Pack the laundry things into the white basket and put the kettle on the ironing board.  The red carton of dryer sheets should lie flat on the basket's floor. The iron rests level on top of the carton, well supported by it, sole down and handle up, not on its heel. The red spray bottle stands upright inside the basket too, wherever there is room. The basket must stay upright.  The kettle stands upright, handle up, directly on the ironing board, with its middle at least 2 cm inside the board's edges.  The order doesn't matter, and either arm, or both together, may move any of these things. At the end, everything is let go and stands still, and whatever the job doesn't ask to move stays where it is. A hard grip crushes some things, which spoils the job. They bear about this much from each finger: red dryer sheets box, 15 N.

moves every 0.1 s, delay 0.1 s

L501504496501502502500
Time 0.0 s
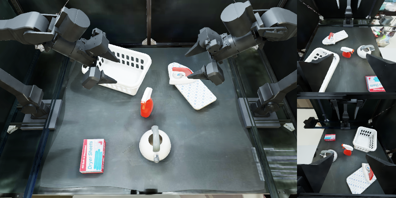C557 R533620359424564504503498600085 L477624357574568501501500400086

L502516485505509506500
L503533469510519511500
L500548455514528516500
L494558445517535520500
L484564439519541522500
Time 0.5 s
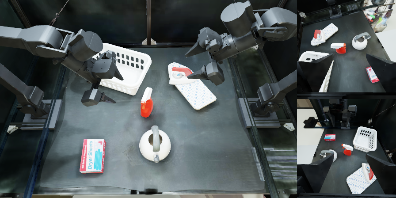C557 R533620359424564504503498600085 L477639343559580491471511405086

L474566438520546522500
L464566442520548521500
L458560450519547519500
L456553460517543518500
L459542471514537515500
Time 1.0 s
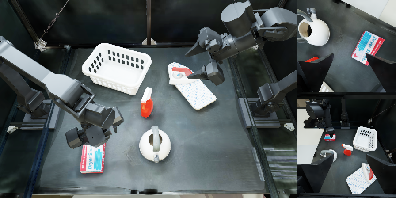C557 R533620359424564504503498600085 L461670315516598491409511461086

L467530481510529512500
L480518490506518507500
L492507496502507503500
L499501499
hold
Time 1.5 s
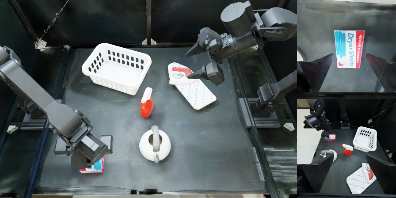C557 R533620359424564504503498600085 L449681308500600500400500496086

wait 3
L500503502
L501507504
L501508505
L500504503
L500504501
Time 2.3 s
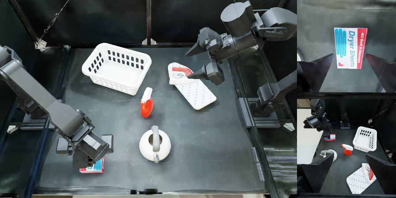C557 R533620359424564504503498600085 L449683310500600500400500496086

L500506500
L500507499
L501506499
L500505500
L500504500
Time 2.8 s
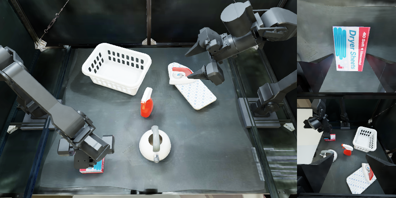C557 R533620359424564504503498600085 L450686310500600500400500496086

L499505500
L500505500
L500504500
L501504500
L500505501
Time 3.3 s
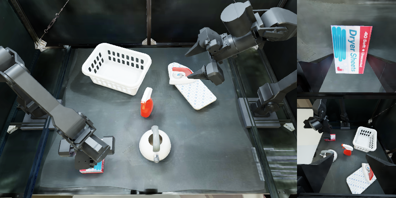C557 R533620359424564504503498600085 L449688310500600500400500496086

L500505500
L500505500
L501504499
L500503499
L500502500501500500495
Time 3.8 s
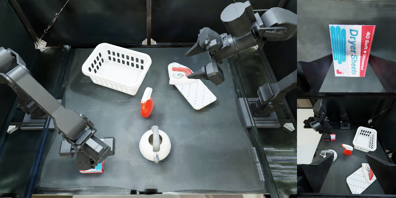C557 R533620359424564504503498600085 L449690310500600500400500496086

L500501500501500500495
L501500500500500500495
L500500500500500500495
L500499499500500500495
L500500500500500500495
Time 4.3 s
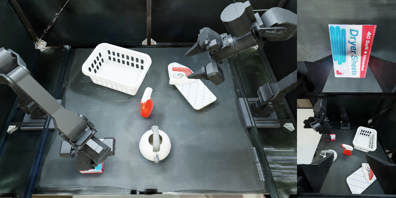C557 R533620359424564504503498600085 L449690310499600501400499496075

L501499500500500500495
L500500500500500500495
hold
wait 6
L504496503500496500500
L513487510500487500500
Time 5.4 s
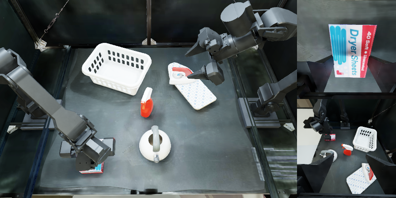C557 R533620359424564504503498600085 L449690310499600501400499496071

L525473521499475500500
L533461532499464500500
L534452543499457500500
L530448550499454500500
L523449553499455501500
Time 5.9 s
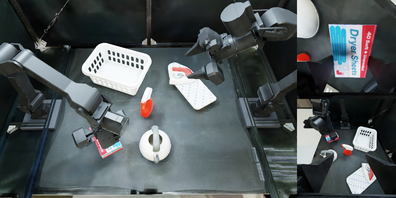C557 R533620359424564504503498600085 L463674324500600501417500444071

L514454549499460501500
L506463539500469500500
L502477525500481500500
L500490510500492500500
L500498502
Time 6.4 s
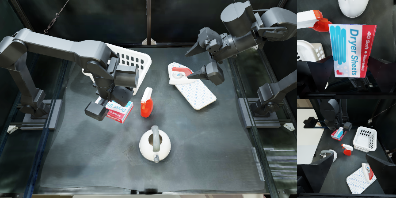C557 R533620359424564504503498600085 L469656343499600500457500410071

hold
hold
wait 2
L501500503500497500500
L502500511500491500500
L506500524500482500500
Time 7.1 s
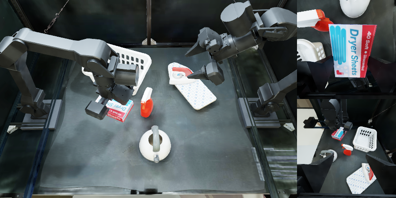C557 R533620359424564504503498600085 L469655344499600500460500408071

L507501535499473500500
L506501545500465500500
L504501553500460500500
L502501558500457499500
L497502561500455500500
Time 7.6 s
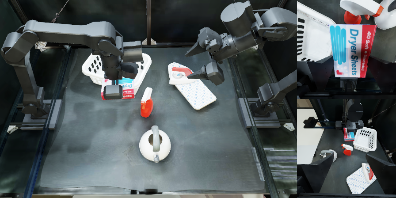C557 R533620359424564504503498600085 L471656365500600500514500401071

L492502562499454500500
L488501561499455499500
L485501557500457499500
L483501549500462500500
L484500540500469500500
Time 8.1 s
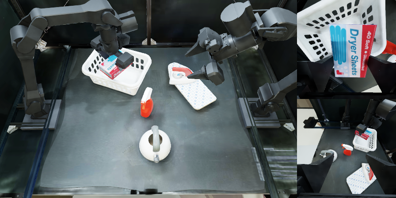C557 R533620359424564504503498600085 L466657395500600501580501440071

L487501530500477500500
L492500518500486500500
L497500506500495500500
hold
hold
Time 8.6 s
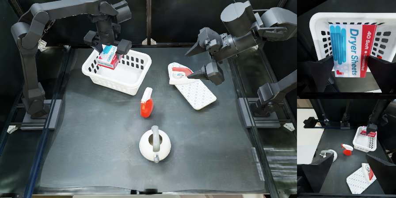C557 R533620359424564504503498600085 L461657405499600501594501465071

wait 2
L500506500
L501512500
L501516499
L501515499
L501515500
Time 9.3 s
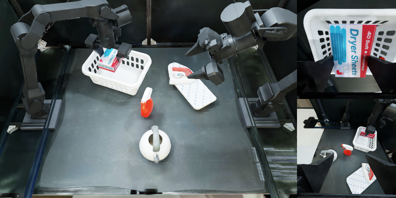C557 R533620359424564504503498600085 L462662405499600501593501464071

L501515500
L501512499500500499500
L500513500
L500513500
L500515501
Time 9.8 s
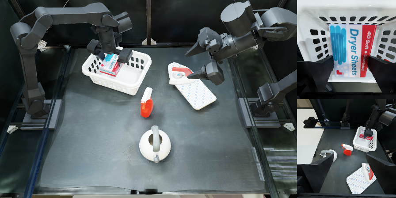C557 R533620359424564504503498600085 L462668405500600501593500464071

L500516500
L500516500
L500515500
L500512500
L500512500
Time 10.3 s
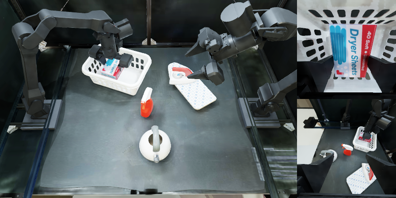C557 R533620359424564504503498600085 L462675405500600501593500464071

L500512500
L500511500
L500510500
L500509500
L500508500
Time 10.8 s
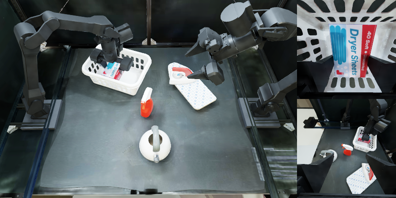C557 R533620359424564504503498600085 L462681405500600501593500464071

L500507500
L500507500
L500506500
L500506500
L500506500
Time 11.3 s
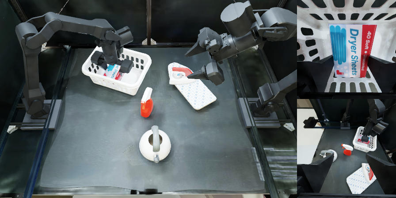C557 R533620359424564504503498600085 L462684405500600501593500464071

L500505500
L499505500
L499505500
L500504500
L500505499
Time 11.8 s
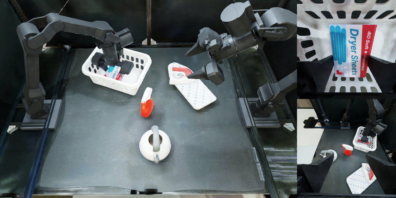C557 R533620359424564504503498600085 L462686405500600501593500464071

L500505500
L500505500
L500505500
L500505500
L500503500
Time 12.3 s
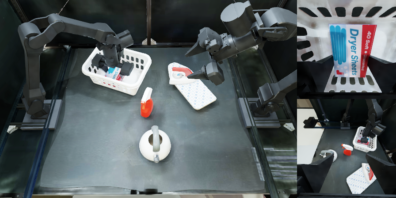C557 R533620359424564504503498600085 L462688405500600501593500464071

hold
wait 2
L499501500500500500515
L500500500500500500515
L499500500500499500508
hold
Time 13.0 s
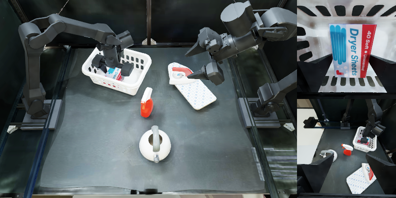C557 R533620359424564504503498600085 L462689405500600501593500464087

hold
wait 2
L500494500
L500488500
L501484500
L500485500
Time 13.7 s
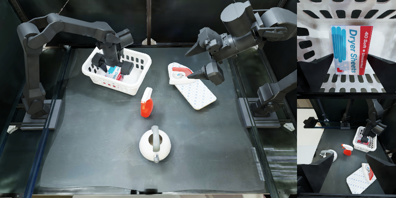C557 R533620359424564504503498600085 L462686405500600501593500464086

L500485499
L500485500
L500486501
L500486500500501500495
L500485500500501500495
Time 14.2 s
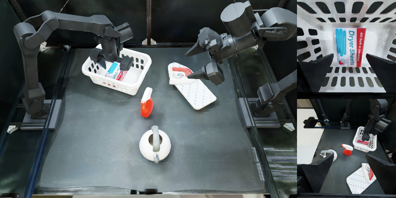C557 R533620359424564504503498600085 L462679405500600501593500464084

L499485500500500500495
L500484500500500500495
L499490499500500500495
L500490500500500500495
L500487500500500500495
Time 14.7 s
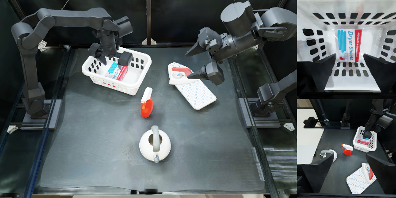C557 R533620359424564504503498600085 L462672405500600501593500464072

L500484500500500500495
L499485500500500500495
L500490500500500500495
L500496500500500499495
L500499500500500500495
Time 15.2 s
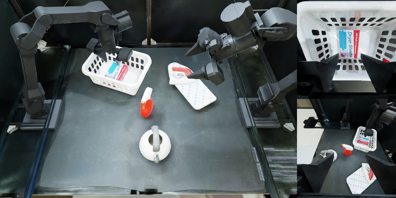C557 R533620359424564504503498600085 L462666405500600501593500464058

L499500500500500500495
L500500501500500500495
L500500500500500500495
L501500500500500500495
hold
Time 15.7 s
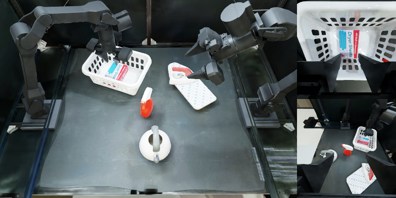C557 R533620359424564504503498600085 L462666405501600501593500464045

L500500500500500500496
L499500500500500500495
hold
hold
hold
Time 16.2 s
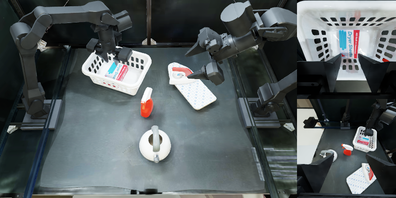C557 R533620359424564504503498600085 L462666405500600501593500464043

hold
L503500500501501499500
L511500501501506497500
L523498502501512493500
L533496503502518489500
L542494502504523486500
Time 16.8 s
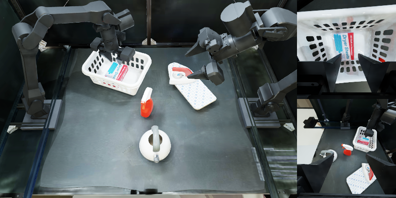C557 R533620359424564504503498600085 L468666405507600502589494454043

L549492501506527484500
L553489499508530483500
L556486498510532482500
L556484495511533482500
L555482494512532481500
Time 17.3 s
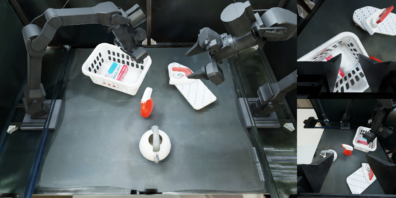C557 R533620359424564504503498600085 L493662405536593502551481416043

L550482492513530482500
L545480491514528483500
L538482490514524485500
L532484491512520487500
L523488493509515490500
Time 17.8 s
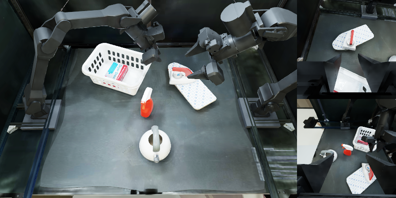C557 R533620359424564504503498600085 L517653401561579496501494400043

L513493495505509494500
L505497498502503498500
hold
hold
hold
